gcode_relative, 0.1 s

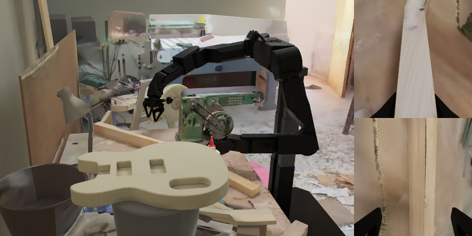R 586 -68 132, 16 61 -78, 52 61 59, 69. L 373 199 35, 74 -42 -52, -49 -87 0, 33. Camera 650 1784 803, -10 -93 -34, -99 10 0

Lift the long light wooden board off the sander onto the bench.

T1 G91 G1 X0.1 Y-0.2 Z0.3 A0.0 B0.0 C0.0 S69.7
T2 G91 G1 X0.1 Y-0.6 Z0.9 A-0.2 B-0.1 C-0.1 S61.8
